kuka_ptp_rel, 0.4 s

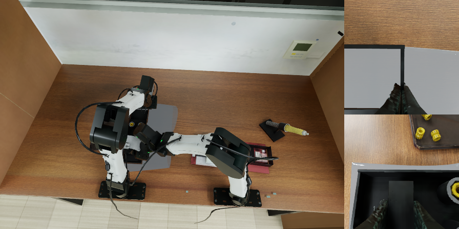R joints 66 110 68 -4 -12 -21, 162 222 92, 6 69 -72, 100 0 9, 23. L joints -11 106 70 -26 -5 -9, 431 180 80, 46 -1 -89, -1 -100 1, 3. Camera -145 38 925, 52 1 -85, 5 -100 2

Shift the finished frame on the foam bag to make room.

R: PTP_REL {A1 -0.12, A2 2.50, A3 -1.66, A4 4.14, A5 -0.02, A6 0.02}
R: GRIP(0.0)
L: PTP_REL {A1 -0.11, A2 2.14, A3 -1.98, A4 3.97, A5 -0.32, A6 0.09}
L: GRIP(0.0)
